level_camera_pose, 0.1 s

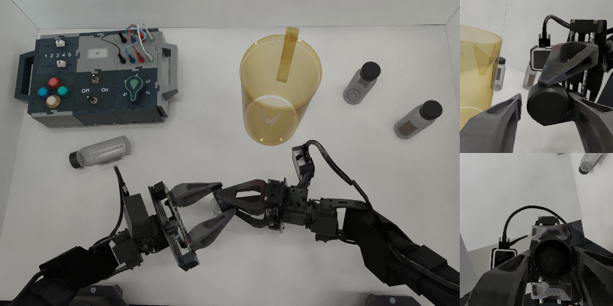R -30 579 74, -97 15 19, 10 97 -22, 39. L -37 581 75, 89 0 45, 44 -25 -86, 48. Camera 835, -4 96 26, 100 4 0
R492645268403515519510597478039 L491645269589500545544475414048

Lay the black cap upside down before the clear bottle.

R493645269403515520511597478028 L491645269589500545544475414067
